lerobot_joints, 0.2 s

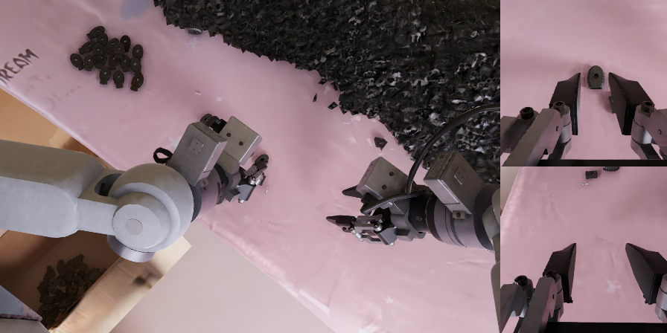R joints 7 45 -68 68 41 7 -57, 501 -113 39, -5 71 -71, 100 8 0, 46. L joints 33 -66 38 -104 -74 22 -73, 499 28 24, 71 -1 -70, -4 -100 -2, 26. Camera 88 -255 973, 37 27 -89, 58 -81 0
{"right_j1.pos": 7.0, "right_j2.pos": 45.0, "right_j3.pos": -67.7, "right_j4.pos": 67.6, "right_j5.pos": 41.4, "right_j6.pos": 6.8, "right_j7.pos": -56.9, "right_grip.pos": 46, "left_j1.pos": 33.4, "left_j2.pos": -65.8, "left_j3.pos": 37.5, "left_j4.pos": -103.6, "left_j5.pos": -73.7, "left_j6.pos": 21.6, "left_j7.pos": -72.8, "left_grip.pos": 27}

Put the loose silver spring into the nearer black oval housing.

{"right_j1.pos": 7.0, "right_j2.pos": 45.0, "right_j3.pos": -67.7, "right_j4.pos": 67.6, "right_j5.pos": 41.4, "right_j6.pos": 6.8, "right_j7.pos": -56.9, "right_grip.pos": 46, "left_j1.pos": 35.4, "left_j2.pos": -69.1, "left_j3.pos": 38.1, "left_j4.pos": -104.5, "left_j5.pos": -73.1, "left_j6.pos": 19.9, "left_j7.pos": -78.0, "left_grip.pos": 15}
